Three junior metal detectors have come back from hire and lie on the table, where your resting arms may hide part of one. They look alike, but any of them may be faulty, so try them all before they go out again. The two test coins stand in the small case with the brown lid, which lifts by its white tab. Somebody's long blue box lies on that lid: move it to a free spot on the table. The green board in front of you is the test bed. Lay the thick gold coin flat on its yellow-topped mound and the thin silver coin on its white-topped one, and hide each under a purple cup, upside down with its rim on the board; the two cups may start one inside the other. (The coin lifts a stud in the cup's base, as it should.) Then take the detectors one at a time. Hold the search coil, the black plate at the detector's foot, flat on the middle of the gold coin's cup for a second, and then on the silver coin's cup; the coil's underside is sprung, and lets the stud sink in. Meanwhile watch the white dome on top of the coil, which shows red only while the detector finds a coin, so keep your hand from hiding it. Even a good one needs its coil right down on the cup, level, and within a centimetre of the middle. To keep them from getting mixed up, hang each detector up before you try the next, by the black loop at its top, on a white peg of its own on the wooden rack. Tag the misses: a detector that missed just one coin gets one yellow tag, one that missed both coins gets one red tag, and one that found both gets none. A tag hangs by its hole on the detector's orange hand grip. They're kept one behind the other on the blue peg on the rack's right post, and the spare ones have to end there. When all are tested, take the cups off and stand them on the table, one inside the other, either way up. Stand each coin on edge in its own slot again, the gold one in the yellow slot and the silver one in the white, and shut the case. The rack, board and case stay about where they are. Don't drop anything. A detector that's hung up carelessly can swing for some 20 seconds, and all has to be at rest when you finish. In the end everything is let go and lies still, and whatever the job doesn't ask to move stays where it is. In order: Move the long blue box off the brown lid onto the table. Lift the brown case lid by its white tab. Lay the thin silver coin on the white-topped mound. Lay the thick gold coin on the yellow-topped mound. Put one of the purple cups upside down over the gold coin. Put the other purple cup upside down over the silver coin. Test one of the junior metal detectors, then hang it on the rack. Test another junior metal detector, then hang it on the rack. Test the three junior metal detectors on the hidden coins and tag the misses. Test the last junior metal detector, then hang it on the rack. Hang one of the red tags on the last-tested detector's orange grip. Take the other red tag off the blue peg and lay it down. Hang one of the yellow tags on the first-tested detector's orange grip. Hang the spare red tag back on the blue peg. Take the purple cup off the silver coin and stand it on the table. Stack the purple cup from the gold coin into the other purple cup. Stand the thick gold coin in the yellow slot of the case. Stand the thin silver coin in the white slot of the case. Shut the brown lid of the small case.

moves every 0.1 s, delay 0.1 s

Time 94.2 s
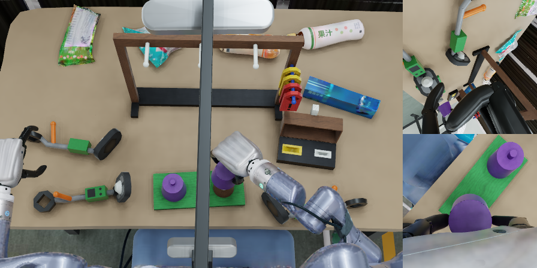C568 R517787339479596484433498575055e595751272 L406776350564559549486446583083e384712271

R498504495499500497490
R499502498
Re505496506
Re506494505
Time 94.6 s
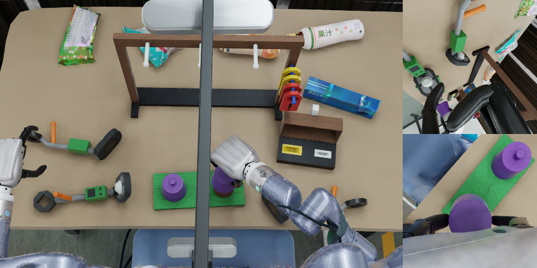C568 R517788338482597483433500574055e594752274 L406776350564559549486446583083e384712271

hold
hold
hold
R500510500499500502490
R501519501
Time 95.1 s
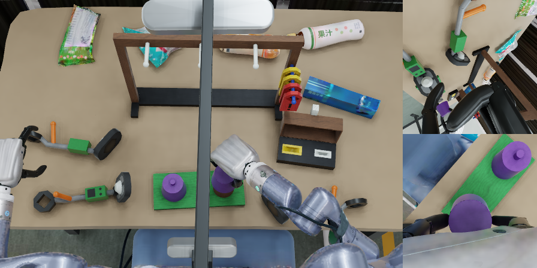C568 R516789338481597483433500574055e595751274 L406776350564559549486446583083e384712271

R502525499
R501522499
R500519499e503498494
R500514500e504497498
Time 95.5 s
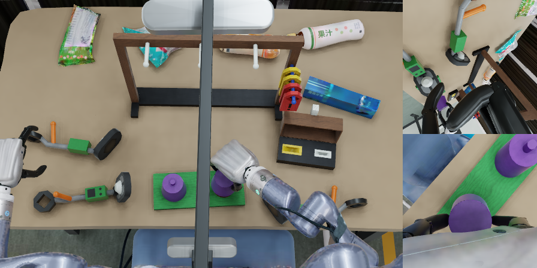C568 R517797338480596482433500574055e596751270 L406776350564559549486446583083e384712271

R501511500
R500509500
R500509500
R500508500
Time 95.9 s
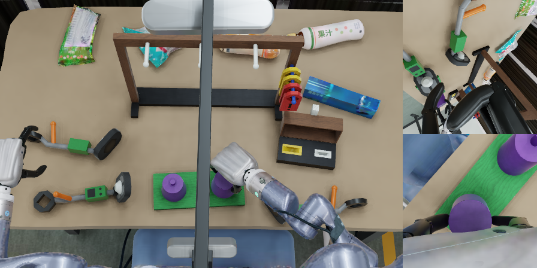C568 R517802338480596482433500574055e596751269 L406776350564559549486446583083e384712271

R500507499
R500507499e504497501
R500507500e504497503
R501505500
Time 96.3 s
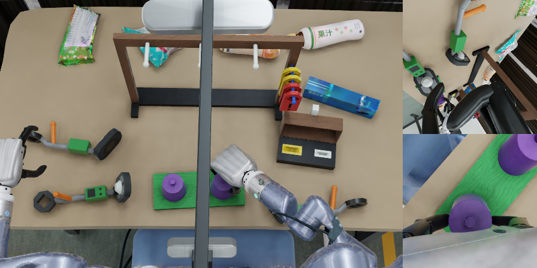C568 R517804338480596482433500574055e596751268 L406776350564559549486446583083e384712271

R500502500500500500527
R501502499500500500527
R501502499499500500516
R501501499500500500505
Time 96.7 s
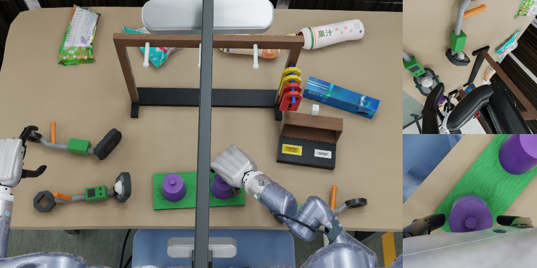C568 R517805338480596483433499574069e596751269 L406776350564559549486446583083e384712271

hold
hold
hold
hold
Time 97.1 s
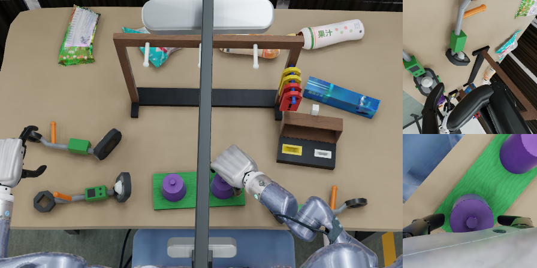C568 R517805338480596483433499574071e597750269 L406776350564559549486446583083e384712271

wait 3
R504486502500499500500
R508471504500498500500
R514470502503491500500
R518478496504485499500
R520482493504483499496
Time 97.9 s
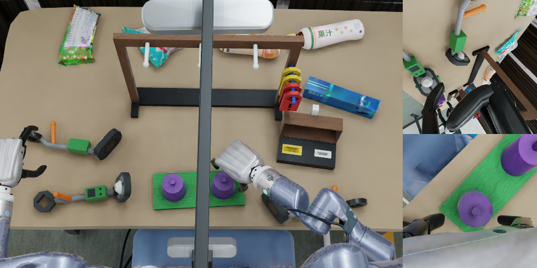C568 R521796338482597483426498568071e605740274 L406776350564559549486446583083e384712271

R518481491504481499500
R519482491504481499500
R519482492505481499500
R519483492505481499494
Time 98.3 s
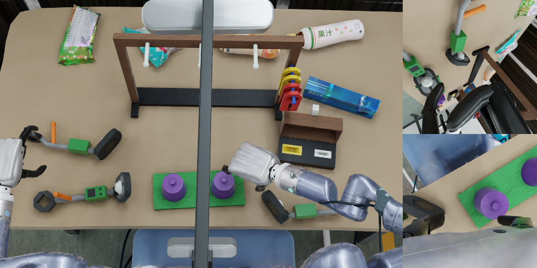C568 R529789334488598485411496546071e616711283 L406776350564559549486446583083e384712271

R520483492504481499494
R519486492505481499495
R518488492506481499500
R517491491505481499500
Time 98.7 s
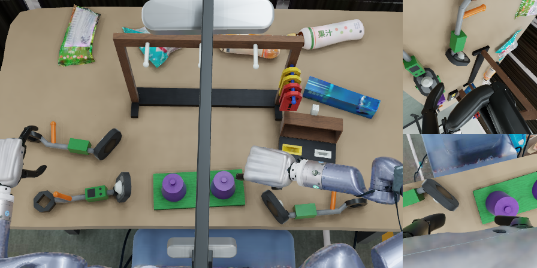C568 R536783331492599489402495520064e613688292 L406776350564559549486446583083e384712271

R518492493505480499500
R517495493504480499494
R516497493504481499494
R515500493505481499500
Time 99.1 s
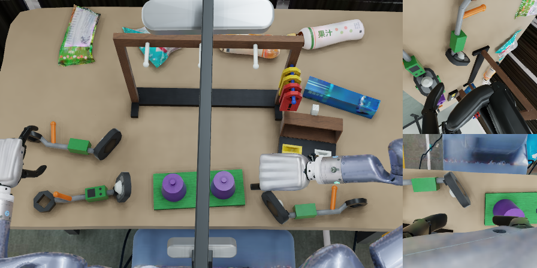C568 R544780328496600493400496493058e610683296 L406776350564559549486446583083e384712271

R515502492505480499500
R515505493504480499500
R514507494504481499500
R513510494505481499500
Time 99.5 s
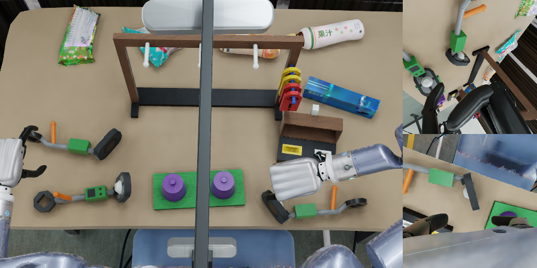C568 R550781326499600500406499466057e608686300 L406776350564559549486446583083e384712271

R513511494504481499500
R513513494504481499494e490514517
R513513495504481499494
R513514494503481499500
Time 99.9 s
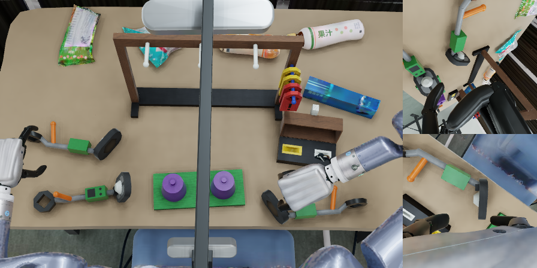C568 R556786324499600507418503442052e605691305 L406776350564559549486446583083e384712271

R513514494504481499500
R513514494504481499500
R513513495504481499500
R513513495504481499500
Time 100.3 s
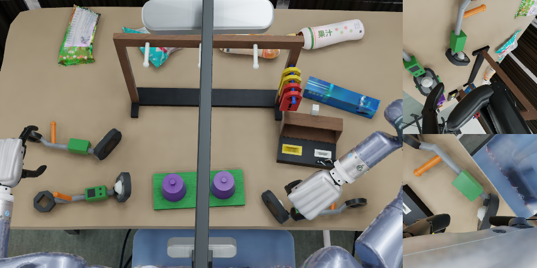C568 R562791322498599513437509423051e601697310 L406776350564559549486446583083e384712271

R514513494504481498500
R514514494504481498495
R514514495504481499495
R514514495504482499500
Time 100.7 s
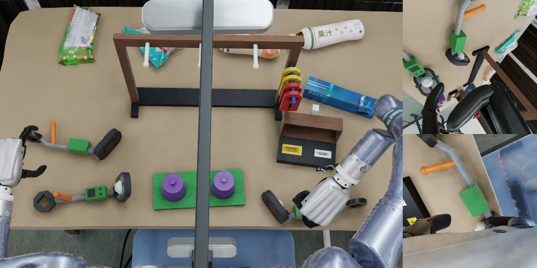C568 R568797320495598519461516409047e597701314 L406776350564559549486446583083e384712271

R514514495504482498500
R508508497503489499500
R507507498502490499500
R508508498503488499500
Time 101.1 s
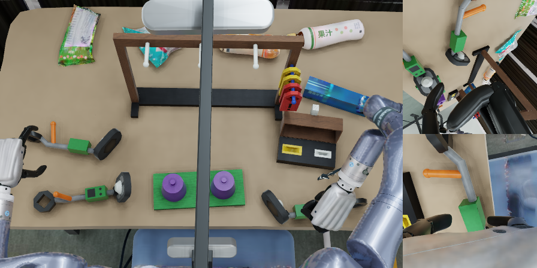C568 R572801319491597523480521404046e595703316 L406776350564559549486446583083e384712271

R508509498503489499500
R504506499502494499500
R503505498501495499495
R504504498501494500495
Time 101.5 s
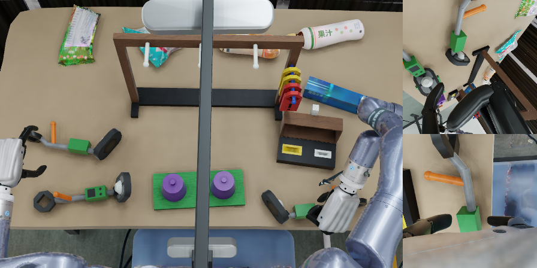C568 R575804318490596525492524403045e594703317 L406776350564559549486446583083e384712271

R505505498501493500500
R504505499502494499500
R504505500502494499500
R505504500502493500500
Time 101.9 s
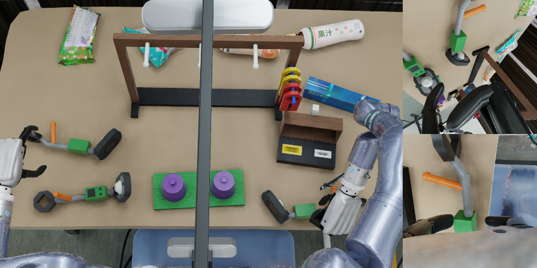C568 R577805317488596526501526403041e593703317 L406776350564559549486446583083e384712271

R503503500501496500500
hold
hold
hold
